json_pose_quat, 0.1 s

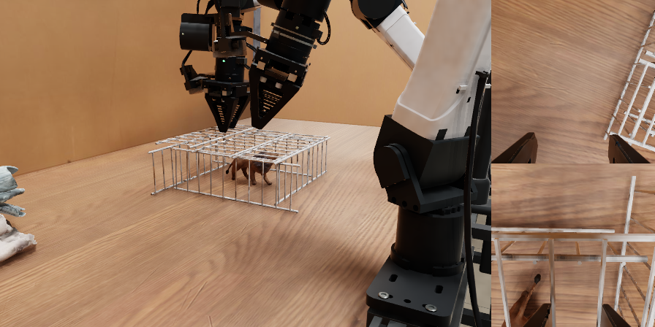R 431 -53 96, 7 0 -100, 1 -100 0, 27. L 239 160 151, 33 12 -94, 34 -94 0, 42. Camera -53 709 243, 49 -84 -24, -87 -50 0
{"right": {"position": [0.431, -0.053, 0.096], "rotation": [0.002, 0.999, 0.006, 0.034], "gripper": 0.027}, "left": {"position": [0.239, 0.160, 0.151], "rotation": [0.029, -0.970, -0.171, -0.173], "gripper": 0.042}}

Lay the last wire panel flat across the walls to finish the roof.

{"right": {"position": [0.432, -0.051, 0.095], "rotation": [-0.002, 0.999, 0.006, 0.041], "gripper": 0.014}, "left": {"position": [0.238, 0.160, 0.151], "rotation": [0.029, -0.970, -0.171, -0.172], "gripper": 0.043}}
